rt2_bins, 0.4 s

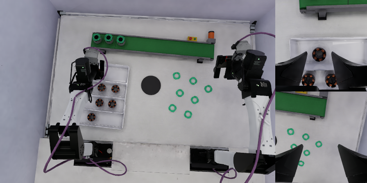R 418 -308 209, 63 4 -78, 9 -100 2, 93. L 422 312 72, 70 -5 -71, -8 -100 -1, 66. Camera 159 77 1064, 15 1 -99, 5 -100 0

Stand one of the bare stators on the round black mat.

0 128 128 128 128 128 128 0 126 128 119 128 134 128 76
